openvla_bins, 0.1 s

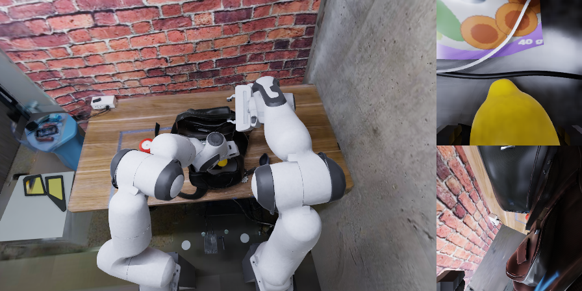R 51 -159 1098, -87 3 49, 1 100 -4, 78. L 11 74 1281, 8 36 93, 96 -27 2, 78. Camera 1222, -2 -51 -86

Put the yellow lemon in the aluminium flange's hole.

128 128 128 128 128 128 255 128 128 128 128 128 128 255
